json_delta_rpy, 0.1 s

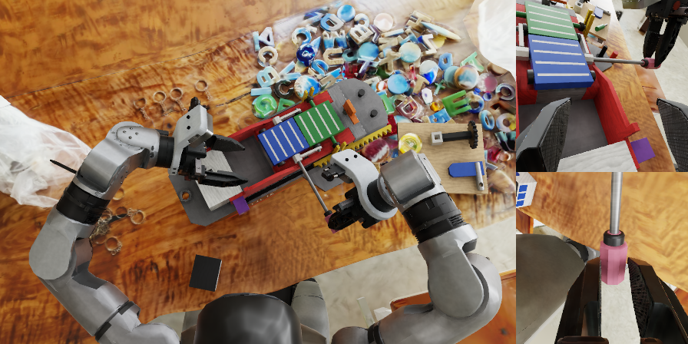R 209 -127 109, -25 43 -87, 43 -75 -50, 18. L 292 32 153, -3 -93 -36, -90 -13 41, 61. Camera 117 -2 846, 23 1 -97, 4 -100 0

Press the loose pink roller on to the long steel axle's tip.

{"right": {"position": {"x": 1.2, "y": 0.9, "z": 0.1}, "grip": 0.00}, "left": {"position": {"x": 0.0, "y": 0.0, "z": -0.6}, "grip": 0.73}}
